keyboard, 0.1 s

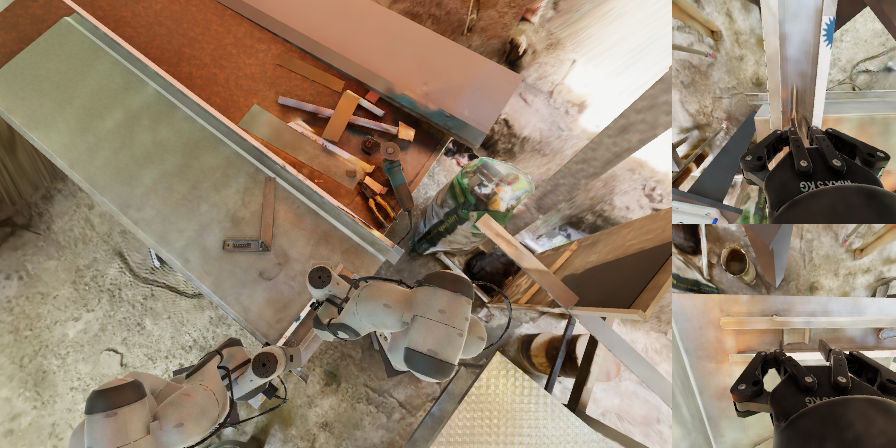R -40 1395 116, 3 100 -8, -62 -5 -79, 64. L -199 1418 -87, -1 100 1, -78 -2 62, 17. Camera 1450, 0 96 27, 100 0 0

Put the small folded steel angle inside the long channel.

R> d3 r13 w17 q1 x1 L> d8 r13 s6
